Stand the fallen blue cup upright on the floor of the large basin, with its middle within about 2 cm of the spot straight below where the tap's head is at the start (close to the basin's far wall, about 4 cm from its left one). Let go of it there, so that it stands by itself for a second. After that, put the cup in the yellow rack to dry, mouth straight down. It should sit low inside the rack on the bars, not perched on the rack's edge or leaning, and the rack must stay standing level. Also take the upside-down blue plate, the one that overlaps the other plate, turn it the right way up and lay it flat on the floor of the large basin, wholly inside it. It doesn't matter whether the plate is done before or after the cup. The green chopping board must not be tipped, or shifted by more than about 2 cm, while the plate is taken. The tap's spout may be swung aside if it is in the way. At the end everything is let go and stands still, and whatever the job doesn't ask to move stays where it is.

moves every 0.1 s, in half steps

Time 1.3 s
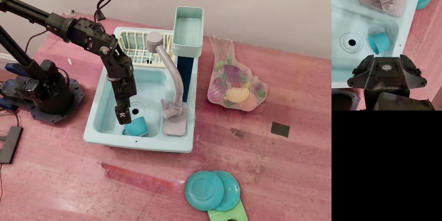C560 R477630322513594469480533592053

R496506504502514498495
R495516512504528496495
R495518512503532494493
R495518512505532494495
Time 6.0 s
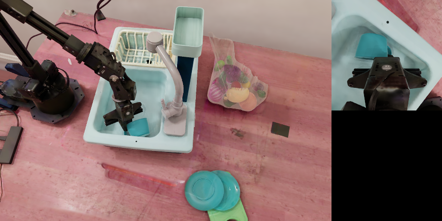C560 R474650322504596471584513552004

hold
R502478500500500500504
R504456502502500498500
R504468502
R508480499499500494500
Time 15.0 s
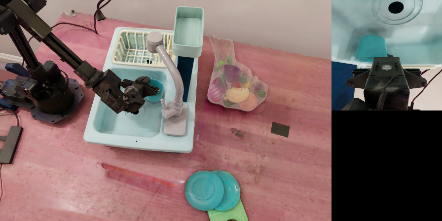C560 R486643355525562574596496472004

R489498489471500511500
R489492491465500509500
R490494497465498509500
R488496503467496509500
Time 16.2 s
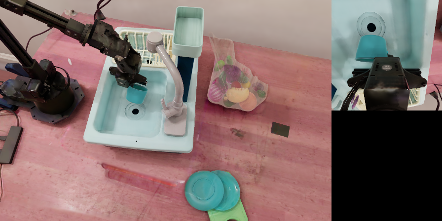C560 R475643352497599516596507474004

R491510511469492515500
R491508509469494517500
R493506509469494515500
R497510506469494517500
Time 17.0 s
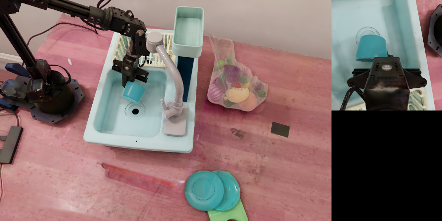C560 R473644351473591469594518470004

R506516497472500523500
R506520499474500522500
R504522500478500520500
R502518502489498511500
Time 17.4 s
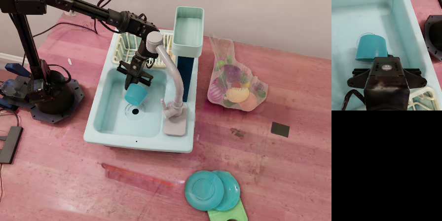C560 R474646350461580455591525465004

R500516502497498506500
R498516502
R498520502
R496520502
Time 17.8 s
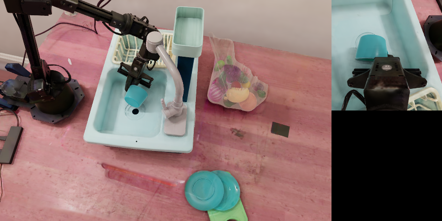C560 R474648349459579454590526464004

R498520502
R498516504
R496510502
R498510502502496502521
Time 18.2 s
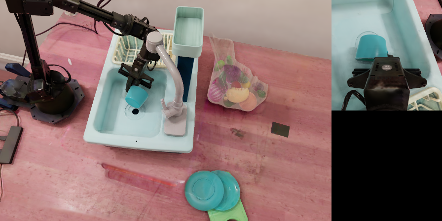C560 R474649350460579454590525464004

R498512502502496502521
R496510502500496502512
R496510502
R498506502
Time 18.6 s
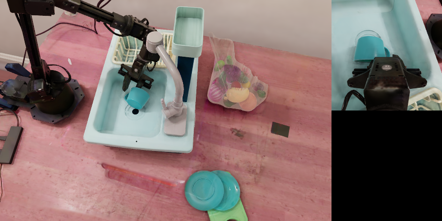C560 R474650350460579454590526465024

hold
hold
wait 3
R511476513504500500500
R520452524506500497500
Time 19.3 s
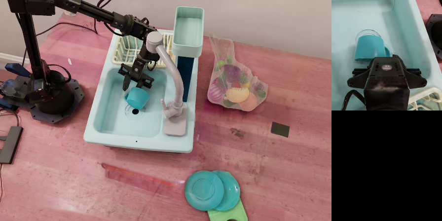C560 R475648351460579453591526466024

R510454517519502488500
R493466507533502483500
R482470502534504479508
R474476500534508479508
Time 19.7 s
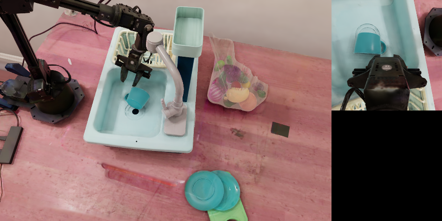C560 R473643354469590469594523473029

R474480500536508481509
R475484494537510483505
R479488486535512483507
R484488479535512483505
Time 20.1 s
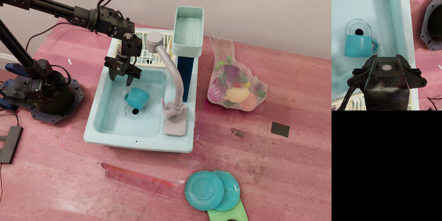C560 R469641354478597494595519475039

R490488473535512483507
R493490468535514483505
R497490464534514481507
R499490462532514481505
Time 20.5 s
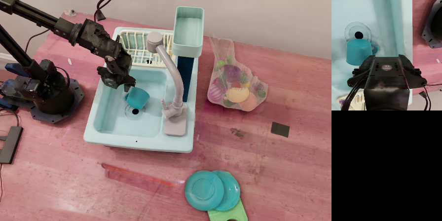C560 R467641350488598516596516476047

R499494462533514483506
R499498462535514483500
R505498461532514481500
R513496461532514479500
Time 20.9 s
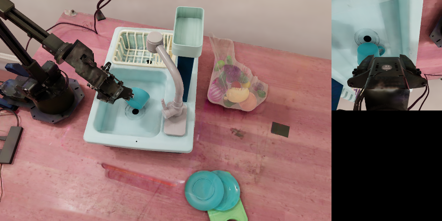C560 R469640342506592540596505474052

R517500464532512479500
R519504466532512479500
R522508474532510481500
R520508480529508483500
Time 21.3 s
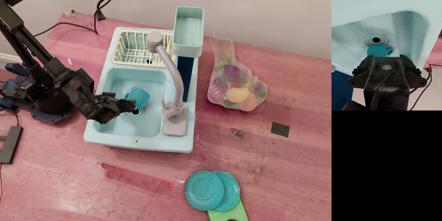C560 R473642338519579558595498470052

R515506487523506488500
R512506495517506490500
R510506499515506493500
R508506501515504493500
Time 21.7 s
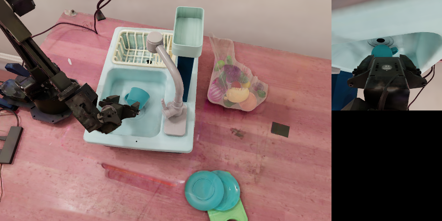C560 R475644338525571566595496468052

R508506501515504493500
R508506501517504492500
R504504502513504493500
R502500500508504497500
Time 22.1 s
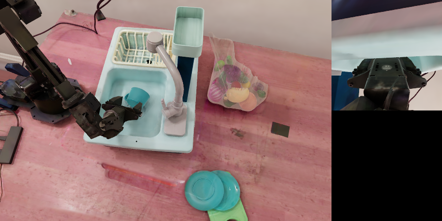C560 R476646339528565570594495467052

R502496498
R502494496
R502494496
R502494498
R502496498
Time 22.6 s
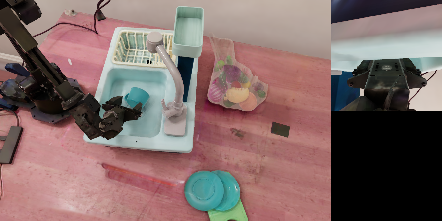C560 R477646339529564571594495466052

hold
hold
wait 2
R510504505504504498500
R519510510508510499500
